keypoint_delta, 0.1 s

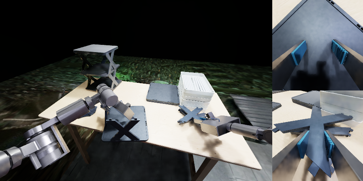R 362 493 451, -27 58 77, 94 -1 34, 29. L -48 518 507, 32 88 34, 73 0 -68, 59. Base. Camera 545, 0 54 84, 100 0 0

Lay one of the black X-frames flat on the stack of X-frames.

R501499501527494515472494495 L501501501493502500499502493 B500500500
